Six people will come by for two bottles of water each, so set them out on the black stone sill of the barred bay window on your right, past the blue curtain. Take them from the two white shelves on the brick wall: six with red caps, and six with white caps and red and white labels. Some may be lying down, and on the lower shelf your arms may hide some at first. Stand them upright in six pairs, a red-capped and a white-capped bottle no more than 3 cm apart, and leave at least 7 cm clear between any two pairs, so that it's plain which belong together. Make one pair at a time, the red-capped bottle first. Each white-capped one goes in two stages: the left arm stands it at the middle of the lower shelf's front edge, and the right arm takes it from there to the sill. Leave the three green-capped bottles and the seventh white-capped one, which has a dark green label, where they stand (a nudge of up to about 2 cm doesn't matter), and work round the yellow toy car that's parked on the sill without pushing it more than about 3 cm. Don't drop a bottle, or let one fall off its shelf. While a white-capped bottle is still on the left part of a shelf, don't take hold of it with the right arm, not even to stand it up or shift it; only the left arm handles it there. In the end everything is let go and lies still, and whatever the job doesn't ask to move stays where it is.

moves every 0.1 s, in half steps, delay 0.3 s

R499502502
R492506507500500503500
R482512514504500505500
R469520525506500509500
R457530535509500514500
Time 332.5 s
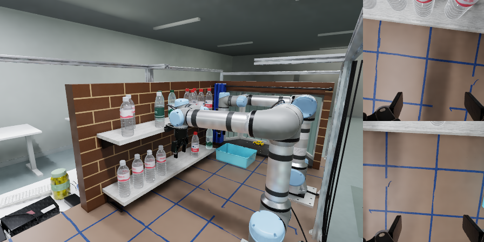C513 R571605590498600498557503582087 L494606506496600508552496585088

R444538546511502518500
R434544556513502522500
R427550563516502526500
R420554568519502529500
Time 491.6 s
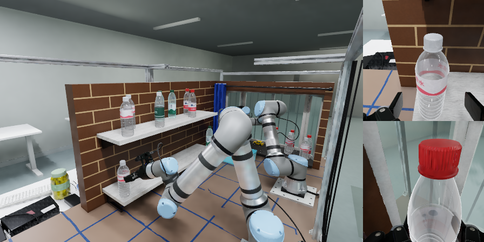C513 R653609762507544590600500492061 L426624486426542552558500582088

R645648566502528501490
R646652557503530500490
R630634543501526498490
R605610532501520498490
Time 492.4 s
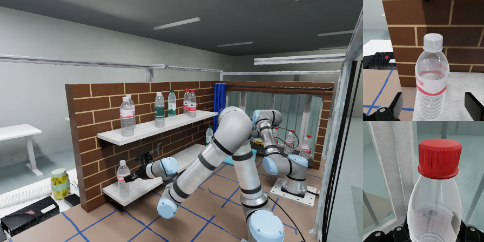C513 R687643778528543586595500469061 L426624486426542552558500582088

R506508502
R503504502
hold
hold
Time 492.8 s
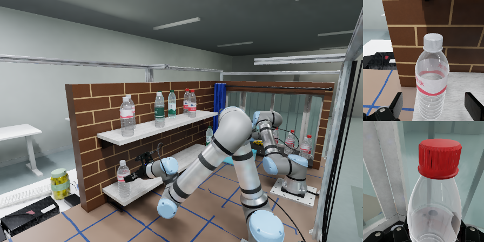C513 R689647778529543586595500468061 L426624486426542552558500582088

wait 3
R500504500
R498510499
R498512499
R498514499
R498510499
R498508499
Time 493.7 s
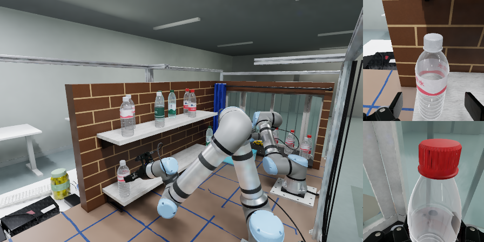C513 R690647779530543585595500467061 L426624486426542552558500582088

R498506499500500500527
R498504499500500500527
R498502499500500500527
R498502499500500500527
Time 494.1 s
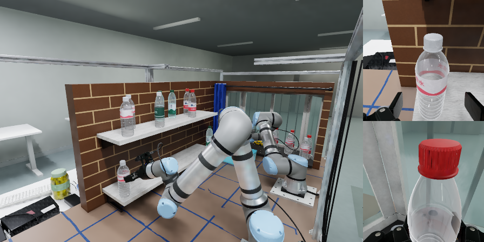C513 R690648779530543585594500467061 L426624486426542552558500582088

R486476462500500500527
R474452427500500500514
R462424393
R454406373
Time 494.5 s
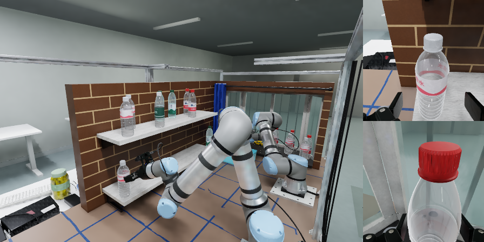C513 R690649778530543585594500467087 L426624486426542552558500582088

R462424396
R474446427
R485468457
R493482480
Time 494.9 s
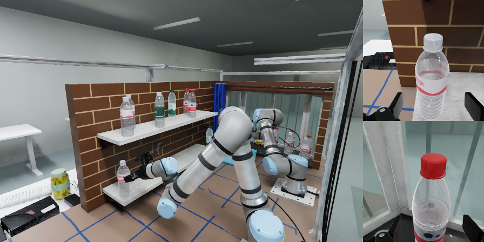C513 R685640766530542586594500467087 L426624486426542552558500582088

R495490489
R498494496
hold
hold
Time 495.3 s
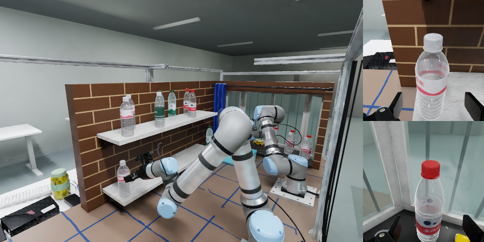C513 R684637761530542586594500467087 L426624486426542552558500582088

R502502504
R502502504
R502502504
R500504503
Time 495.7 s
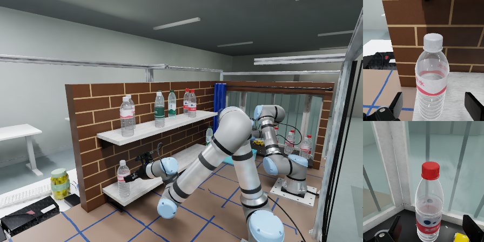C513 R683636760530542586594500467087 L426624486426542552558500582088

R502506501
R502504501
hold
hold
hold
